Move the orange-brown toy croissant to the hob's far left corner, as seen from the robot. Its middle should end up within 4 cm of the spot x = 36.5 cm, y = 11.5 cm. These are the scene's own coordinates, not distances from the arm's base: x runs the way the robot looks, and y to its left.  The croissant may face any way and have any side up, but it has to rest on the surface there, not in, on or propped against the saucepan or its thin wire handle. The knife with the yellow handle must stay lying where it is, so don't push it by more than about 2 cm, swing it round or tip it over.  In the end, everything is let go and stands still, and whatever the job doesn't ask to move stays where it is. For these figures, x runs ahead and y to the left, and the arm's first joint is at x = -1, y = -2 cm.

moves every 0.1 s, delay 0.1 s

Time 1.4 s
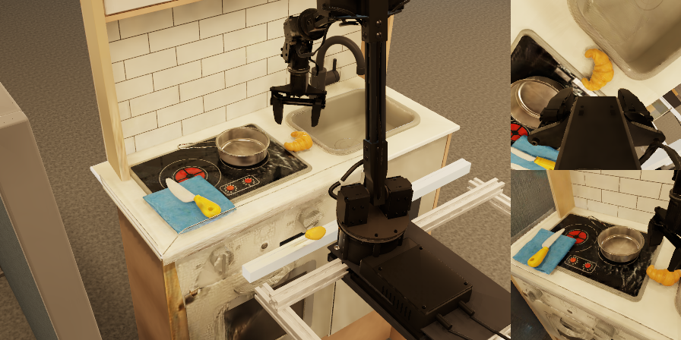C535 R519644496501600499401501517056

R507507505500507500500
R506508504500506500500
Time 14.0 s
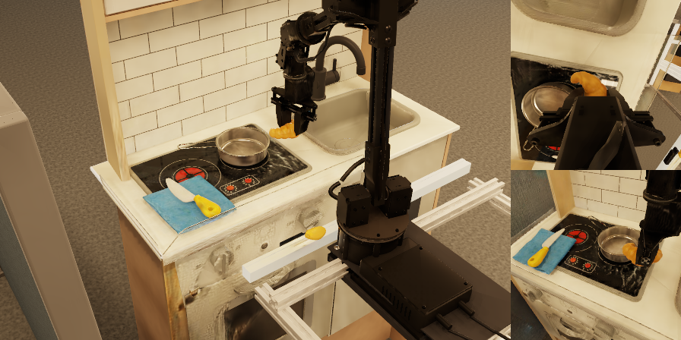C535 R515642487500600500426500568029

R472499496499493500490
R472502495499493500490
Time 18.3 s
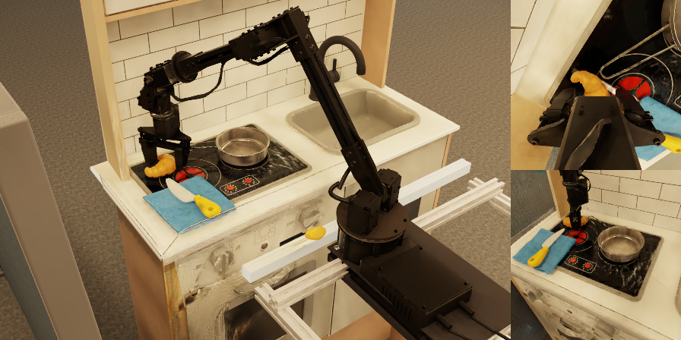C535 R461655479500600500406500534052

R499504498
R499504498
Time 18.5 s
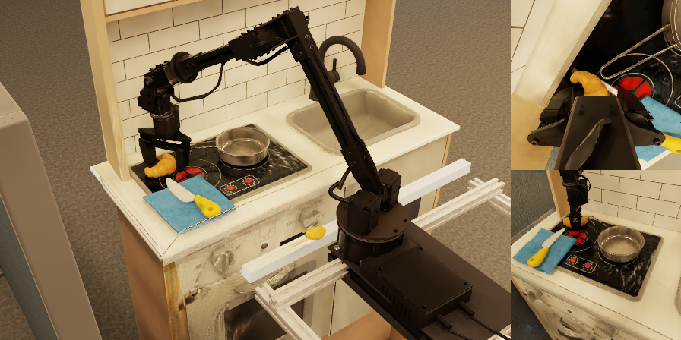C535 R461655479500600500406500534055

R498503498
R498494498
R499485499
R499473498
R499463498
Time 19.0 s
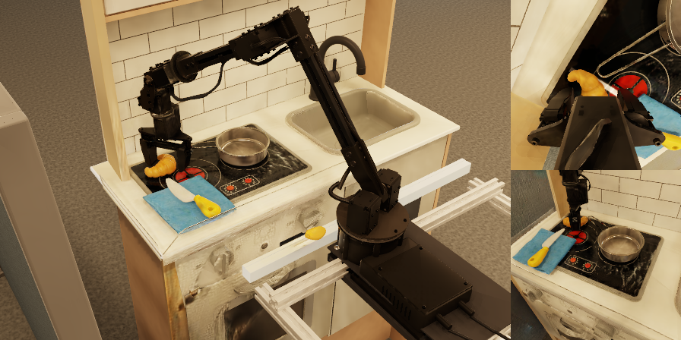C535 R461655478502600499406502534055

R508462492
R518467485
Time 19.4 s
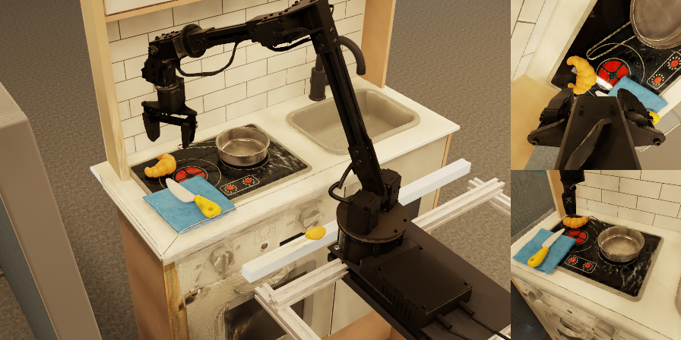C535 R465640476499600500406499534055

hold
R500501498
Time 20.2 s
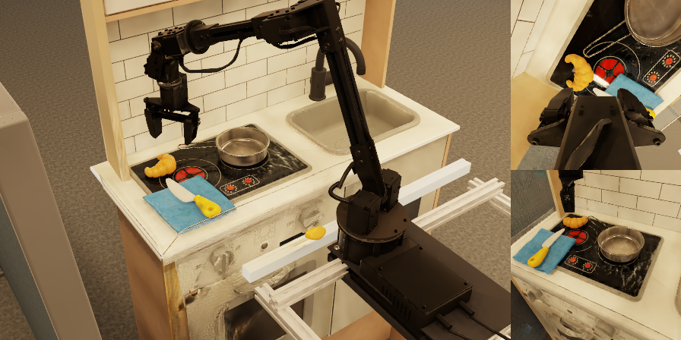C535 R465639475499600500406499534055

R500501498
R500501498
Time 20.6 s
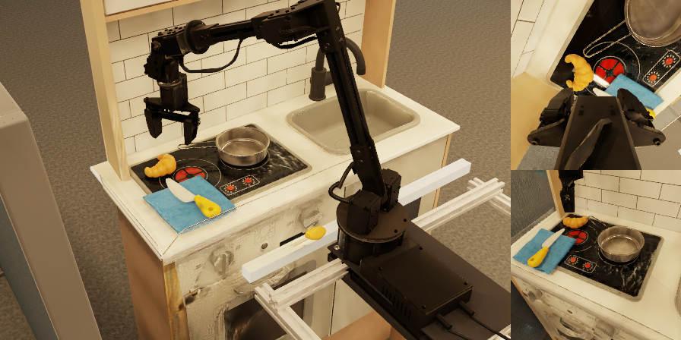C535 R465639475499600500406499534055

R500501498
R500501498
R500501498
R500501498
R500501498
R500501498
R500501498
R500501498
R500501498
done
